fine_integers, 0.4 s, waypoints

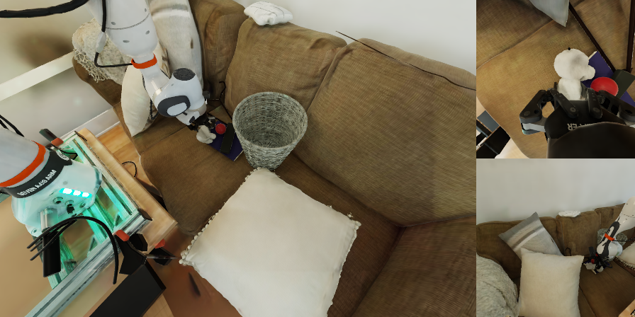R 475 15 54, 2 14 -99, 76 -64 -7, 57. Camera 222 -531 719, 31 39 -87, 65 -75 -10
47545,1462,5387,-27387,-12718,-1218,5708

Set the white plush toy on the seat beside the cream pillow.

48376,1213,13028,-27327,-13224,-1319,8316
